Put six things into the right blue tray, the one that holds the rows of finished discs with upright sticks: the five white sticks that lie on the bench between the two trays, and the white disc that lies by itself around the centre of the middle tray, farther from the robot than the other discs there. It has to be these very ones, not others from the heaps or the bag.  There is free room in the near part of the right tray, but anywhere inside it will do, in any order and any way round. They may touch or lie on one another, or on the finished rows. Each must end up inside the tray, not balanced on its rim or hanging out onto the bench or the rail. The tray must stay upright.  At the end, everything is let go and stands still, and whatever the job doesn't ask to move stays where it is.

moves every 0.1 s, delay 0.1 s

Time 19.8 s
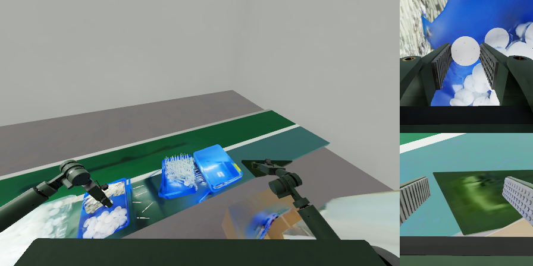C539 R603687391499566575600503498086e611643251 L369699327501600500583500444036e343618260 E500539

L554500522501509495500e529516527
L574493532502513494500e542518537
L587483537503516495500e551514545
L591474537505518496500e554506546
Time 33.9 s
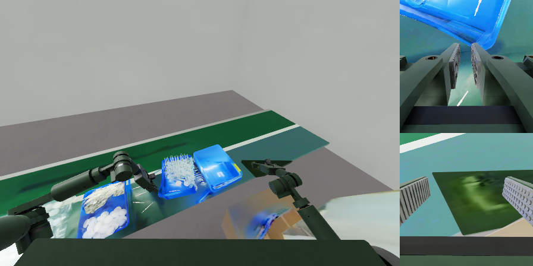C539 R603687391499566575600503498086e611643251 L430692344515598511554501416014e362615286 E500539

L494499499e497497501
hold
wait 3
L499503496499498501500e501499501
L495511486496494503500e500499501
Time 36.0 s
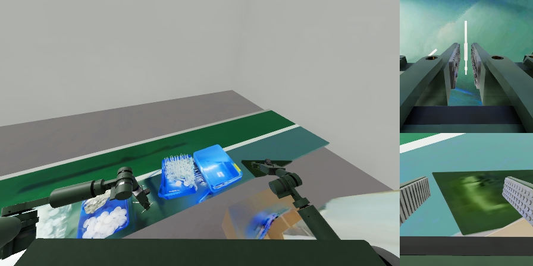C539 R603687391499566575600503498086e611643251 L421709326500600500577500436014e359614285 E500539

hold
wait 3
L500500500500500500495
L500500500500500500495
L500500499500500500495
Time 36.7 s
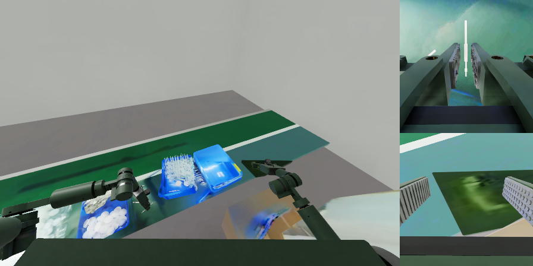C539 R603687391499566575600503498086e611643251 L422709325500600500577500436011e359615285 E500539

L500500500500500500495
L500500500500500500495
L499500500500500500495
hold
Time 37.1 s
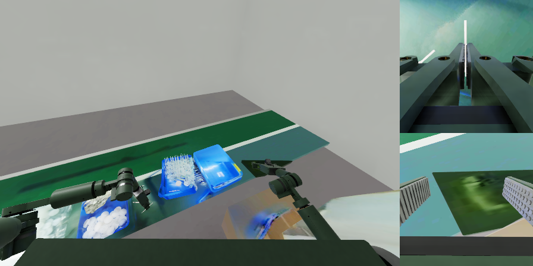C539 R603687391499566575600503498086e611643251 L421709325500600500577500436001e359615285 E500539

hold
hold
L501494501500500500507
L502489503
L502487504e506510495
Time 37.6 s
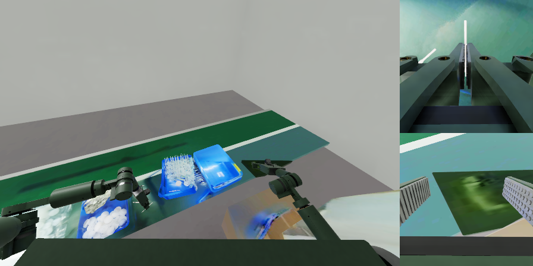C539 R603687391499566575600503498086e611643251 L422707326500600500577500436001e359615285 E500539

L501486503e508515492
L503489501
L502494502
L501498501e503504498
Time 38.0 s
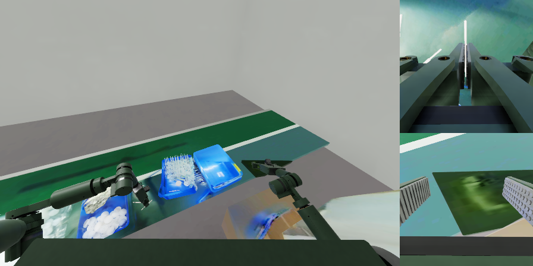C539 R603687391499566575600503498086e611643251 L422702327500600500577500436001e361617284 E500539

Le503505497
hold
hold
hold
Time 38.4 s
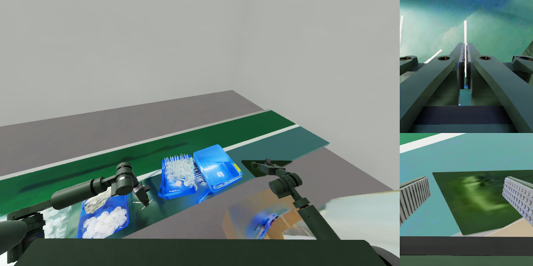C539 R603687391499566575600503498086e611643251 L422702327500600500577500436001e362618284 E500539

L503497505501503499500e502500501
L511487516503509497500e506500504
L520476528505514495500e511500508
L526470533506517493500e515500510
L526468533507517493500e515499510
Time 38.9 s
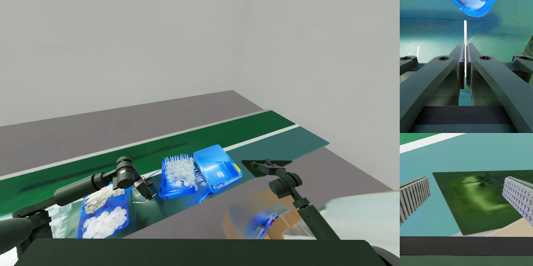C539 R603687391499566575600503498086e611643251 L430693337508599506561499421001e365618286 E500539

L521471527506514495500e513499509
L513481516504509497500e509499506
L505493506501503499500e503499502
hold
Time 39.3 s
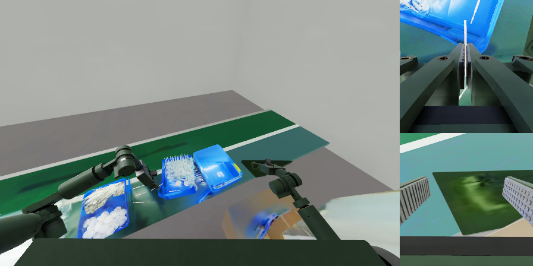C539 R603687391499566575600503498086e611643251 L436685345514598510550501413001e369618288 E500539

hold
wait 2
L504503502501502499500e501502499
L512509505501505497500e506506497
L521517508501509495500e514510496
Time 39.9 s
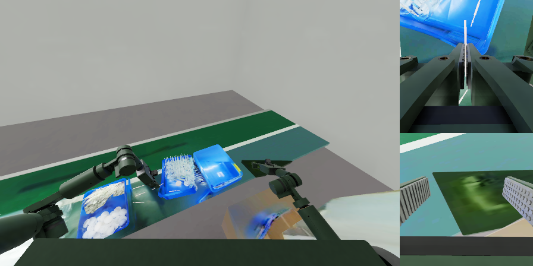C539 R603687391499566575600503498086e611643251 L438686346516598510547501412001e371619288 E500539

L528524511502512494500e519513495
L530528510502513494500e522515494
L529529508502513494500e522514493
L527527505503512494500e520513492
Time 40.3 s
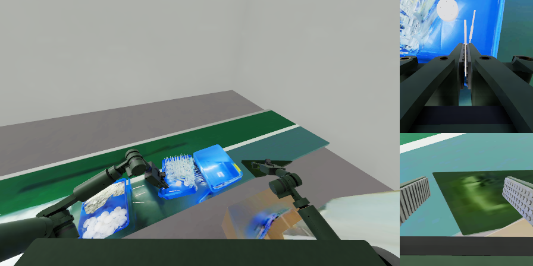C539 R603687391499566575600503498086e611643251 L451698351528596509527501404001e379625286 E500539

L521522503503509496500e515510493
L512514501501505498500e510505496
L504505500e504502498
hold
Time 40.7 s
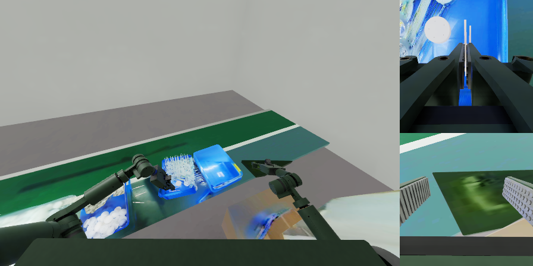C539 R603687391499566575600503498086e611643251 L457704352533594509518503402001e385628284 E500539

hold
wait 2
L500499500500500500514
L500498500500500500514
L500493500500500500512
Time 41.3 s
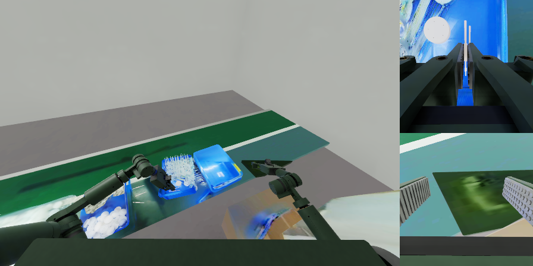C539 R603687391499566575600503498086e611643251 L457704352533594509518503402011e385628284 E500539

L500487500
L500491500
L500498501
hold
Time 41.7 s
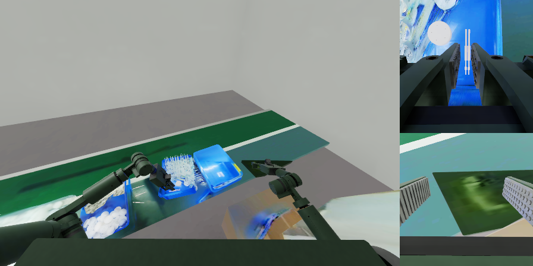C539 R603687391499566575600503498086e611643251 L457701352533594509518503402014e384627285 E500539

hold
hold
L487497500500502502500e489494504
L458491500499505507500e468479513
L436486499498506511500e455466518
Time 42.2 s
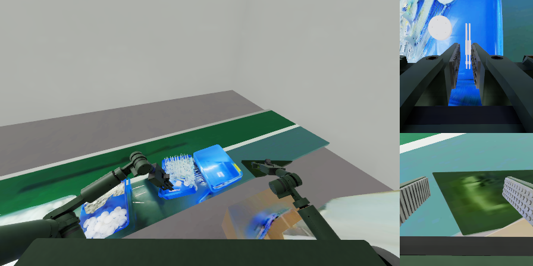C539 R603687391499566575600503498086e611643251 L449699351529596506514502401014e379623287 E500539

L445488499498504509500e464471512
L476494500499502504500e485488504
L496498500
hold
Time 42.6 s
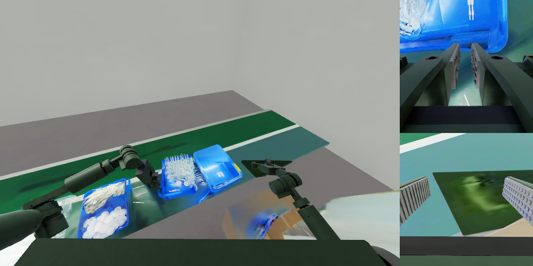C539 R603687391499566575600503498086e611643251 L435696351521598504510502400014e368615291 E500539

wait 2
L491503497501501502500e492498498
L469510488501504507500e476490496
L445517474500506512500e461480493
L434520462499507513500e455474489
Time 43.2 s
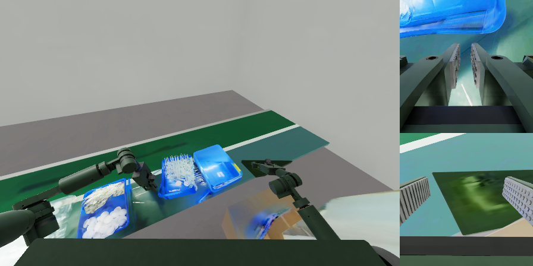C539 R603687391499566575600503498086e611643251 L422700345511599504504503400014e360611289 E500539

L438518458497507511500e460474488
L459511470497504507500e476482492
L484503489499501503500e492493497
L497500498
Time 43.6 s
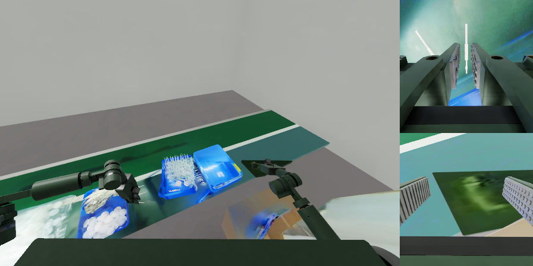C539 R603687391499566575600503498086e611643251 L405705333500600500497500400014e348604286 E500539

hold
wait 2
L500504500e501502500
L500512501e503505499
L500513500e504506499
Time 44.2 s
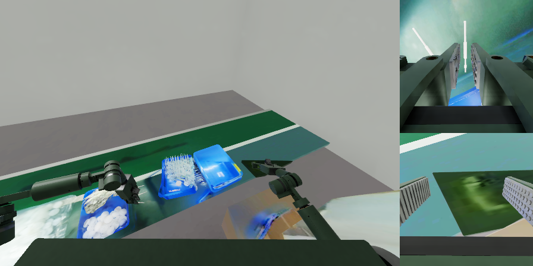C539 R603687391499566575600503498086e611643251 L405708333500600500497500400014e348604285 E500539

L500506499e502503500
hold
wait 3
L500500500500500500495
L500500500500500500495
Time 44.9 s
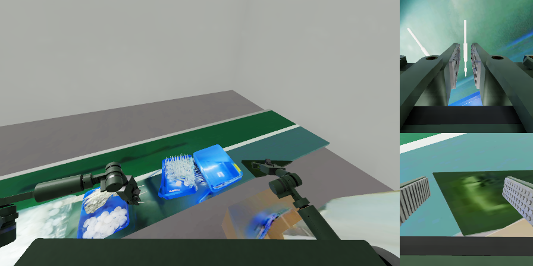C539 R603687391499566575600503498086e611643251 L405709333500600500497500400014e349605285 E500539

L500501500500500500495
L500500500500500500495
L500499500500500500495
L500499500500500500495
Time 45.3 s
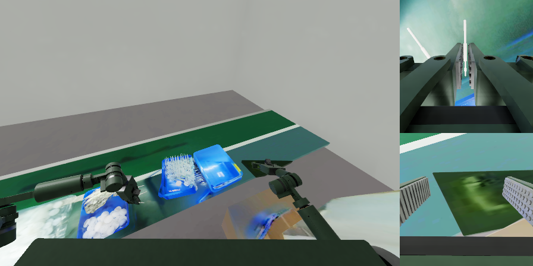C539 R603687391499566575600503498086e611643251 L405709333500600500497500400001e349605285 E500539

hold
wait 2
L503495502500500500507
L506490504
L507489505e508512498
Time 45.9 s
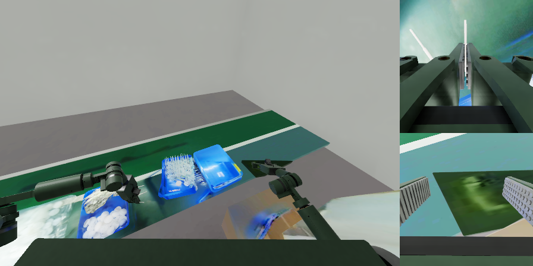C539 R603687391499566575600503498086e611643251 L406707333500600500497500400001e350606285 E500539

L507489505e510516496
L507492502
L504496502
Le503505498
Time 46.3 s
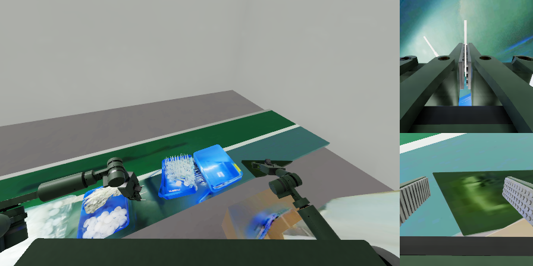C539 R603687391499566575600503498086e611643251 L408703335500600500497500400001e352609285 E500539

Le502506497
hold
hold
hold
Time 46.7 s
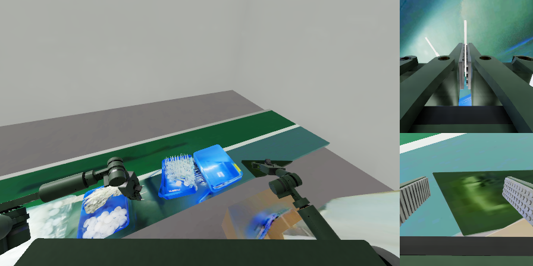C539 R603687391499566575600503498086e611643251 L408703335500600500497500400001e355611285 E500539

L505499504e504503502
L519496516502498498500e516509506
L536492529504495496500e530515510
L549488533503493495500e544518514
L557485531502493494500e552517514
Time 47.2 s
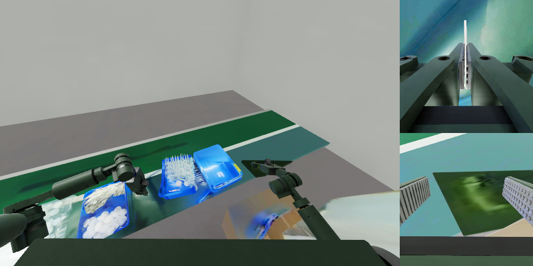C539 R603687391499566575600503498086e611643251 L422700346505600504504504400001e366615289 E500539

L559484524500493493500e554514512
L555485516498494493500e551509510
L545488508498496495500e541505507
L528493503499497497500e525502503
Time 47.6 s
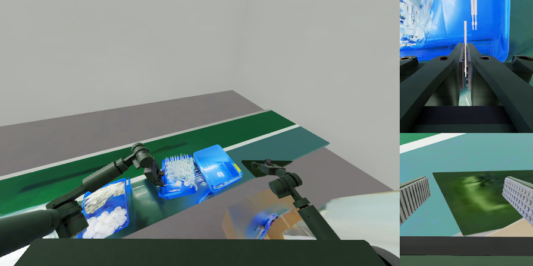C539 R603687391499566575600503498086e611643251 L445694353513599503513502401001e385620293 E500539

L511497501e509501501
L502499500
hold
hold
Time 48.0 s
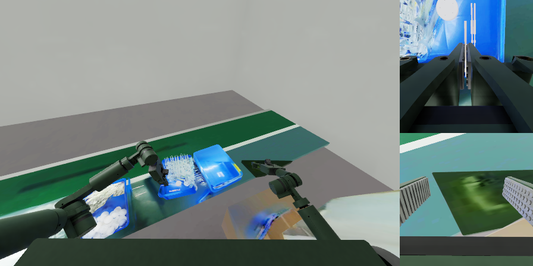C539 R603687391499566575600503498086e611643251 L447693353514599503514501401001e391621292 E500539

hold
L510513501500499499500e510505497
L528538501501497498500e527515488
L531541497500497498500e530516486
L515519495e514507493
L503503499
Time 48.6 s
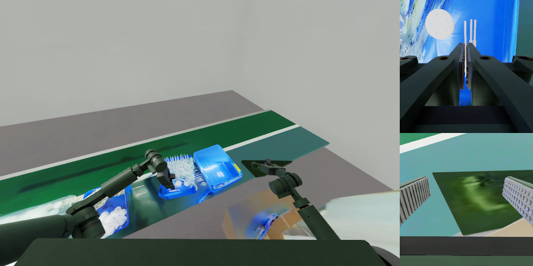C539 R603687391499566575600503498086e611643251 L457706353516599504518501402001e398625290 E500539

hold
hold
hold
L500499500500500500514
L500499500500500500514
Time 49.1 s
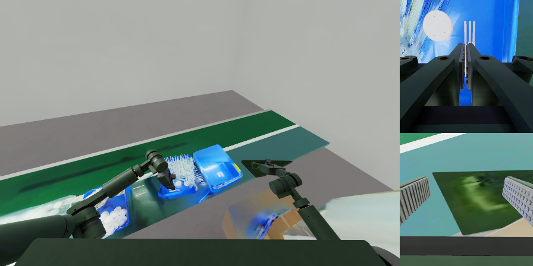C539 R603687391499566575600503498086e611643251 L457706353516599504518501402004e398625289 E500539

L498494500500500499512
L496488499
L495487499
L495488500
